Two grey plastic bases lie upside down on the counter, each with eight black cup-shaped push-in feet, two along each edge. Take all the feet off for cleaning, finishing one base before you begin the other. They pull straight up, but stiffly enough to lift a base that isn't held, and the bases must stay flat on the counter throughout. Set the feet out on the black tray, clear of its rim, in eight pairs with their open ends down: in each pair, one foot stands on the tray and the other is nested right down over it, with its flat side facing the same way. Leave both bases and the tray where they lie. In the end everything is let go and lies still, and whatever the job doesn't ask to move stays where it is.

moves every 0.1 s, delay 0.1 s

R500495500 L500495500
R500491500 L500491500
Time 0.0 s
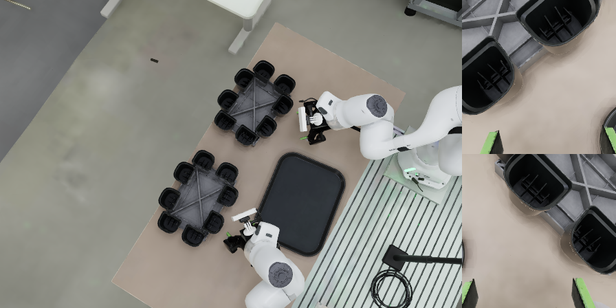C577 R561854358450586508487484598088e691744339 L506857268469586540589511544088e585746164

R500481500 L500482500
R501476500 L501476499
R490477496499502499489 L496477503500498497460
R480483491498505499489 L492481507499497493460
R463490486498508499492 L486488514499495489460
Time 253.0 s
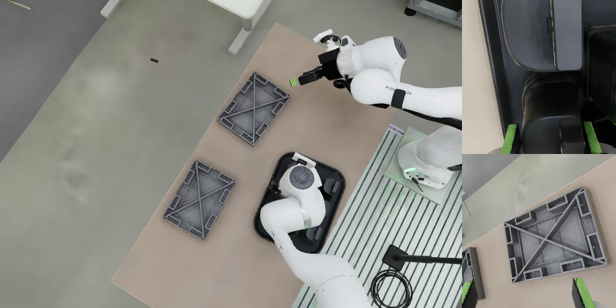C577 R553819388428569501559561554088e690746321 L548863298500600501592501460058e574750190

L501473499
L501464498
L501461499
L497463487499499501530
L493467475499499502530
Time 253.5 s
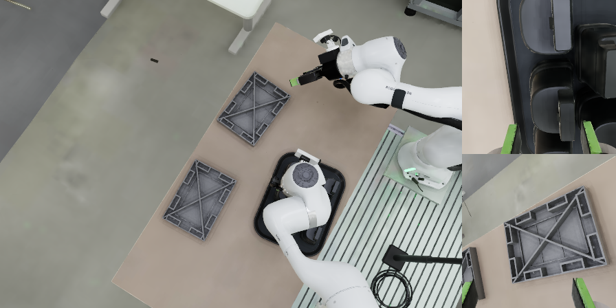C577 R553819388428569501559561554088e690746321 L547848298499600502592502461059e579748184

L487472460499499503527
L485475453500499503517
L481478445500499502508
L480481442500499502500
L477484438
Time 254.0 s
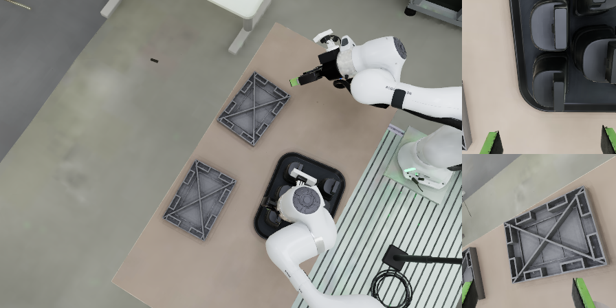C577 R553819388428569501559561554088e690746321 L539834276494600501593506463088e592746168

L476486438
L475488439501501498500
L475490442501501497500
L477493448500502497500
L478494452499502498500
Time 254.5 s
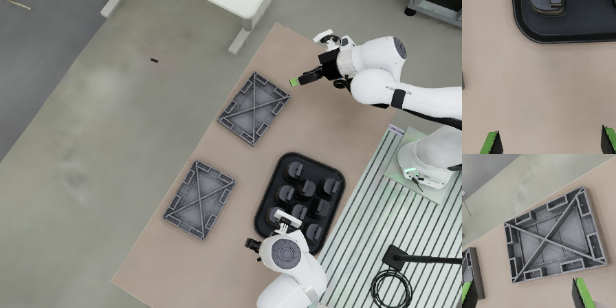C577 R553819388428569501559561554088e690746321 L526828246496600502592504462088e604749152

L483495462500501498500
L486496469500501497500
L493498484
L498499495e503500503
L501499502e504500503
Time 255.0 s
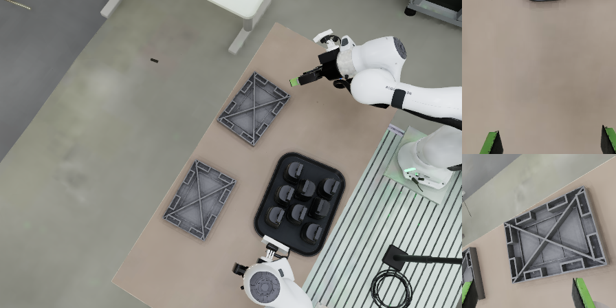C577 R553819388428569501559561554088e690746321 L519826230500600502592501461088e606751147

hold
hold
hold
hold
hold
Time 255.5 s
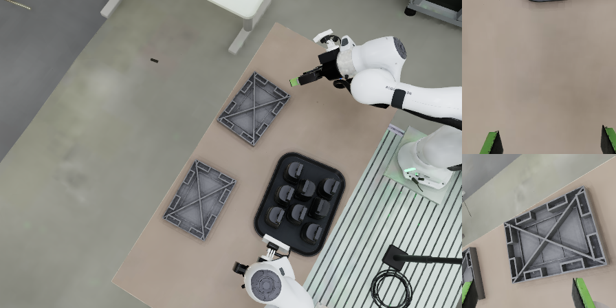C577 R553819388428569501559561554088e690746321 L519826231500600501592501460088e607751148

hold
hold
hold
hold
hold
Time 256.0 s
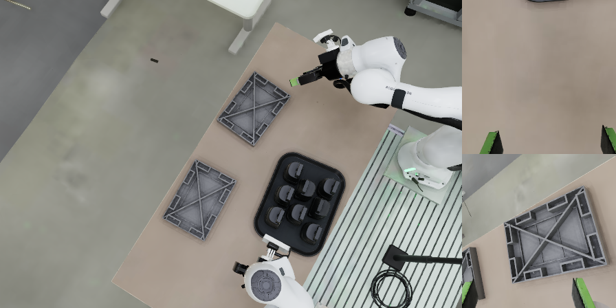C577 R553819388428569501559561554088e690746321 L519826231500600501592501460088e607751148

hold
hold
hold
hold
hold
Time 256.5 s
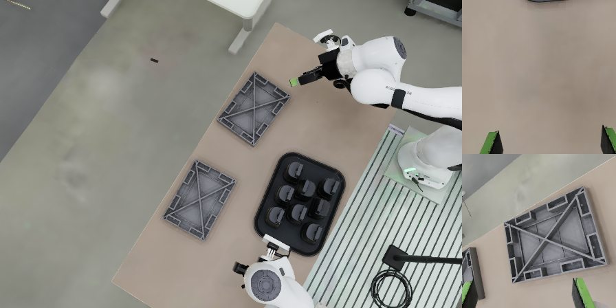C577 R553819388428569501559561554088e690746321 L519826231500600501592501460088e607751148

done
